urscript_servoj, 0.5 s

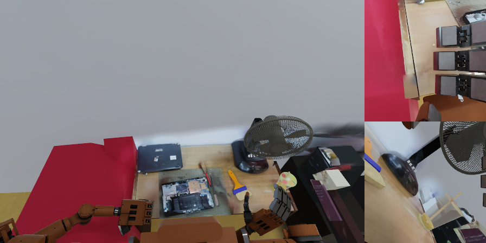R joints 99 -83 -139 -57 -113 129 151, 322 -430 129, 93 0 -36, 2 100 5, 114, tips -129 -30 147, -226 -162 112, -204 -195 108, -177 -221 95. L joints -114 -19 -28 117 -135 -37 -57, 267 288 55, 31 47 -83, 73 -68 -11, 25, tips -135 65 123, -121 94 122, -97 119 121, -73 144 110. Camera -61 17 1226, 67 -3 -74, -6 -100 -1
servoj([1.7280, -1.4433, -2.4288, -1.0020, -1.9773, 2.2526, 2.6335]) # right
rq_move(0) # right
set_thumb([-0.129, -0.030, 0.147]) # right
set_index([-0.226, -0.162, 0.112]) # right
set_middle([-0.204, -0.195, 0.108]) # right
set_ring([-0.177, -0.221, 0.095]) # right
servoj([-1.9915, -0.3397, -0.4811, 2.0449, -2.3623, -0.6410, -0.9944]) # left
rq_move(203) # left
set_thumb([-0.135, 0.065, 0.123]) # left
set_index([-0.121, 0.094, 0.122]) # left
set_middle([-0.097, 0.119, 0.121]) # left
set_ring([-0.073, 0.144, 0.110]) # left

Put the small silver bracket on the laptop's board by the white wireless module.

servoj([1.7262, -1.4388, -2.4278, -1.0041, -1.9737, 2.2513, 2.6366]) # right
set_index([-0.225, -0.162, 0.112]) # right
servoj([-2.0355, -0.5715, -0.5211, 1.7452, -2.3127, -1.1225, -0.7518]) # left
rq_move(205) # left
set_thumb([-0.135, 0.065, 0.124]) # left
set_index([-0.120, 0.093, 0.122]) # left
set_ring([-0.073, 0.143, 0.110]) # left
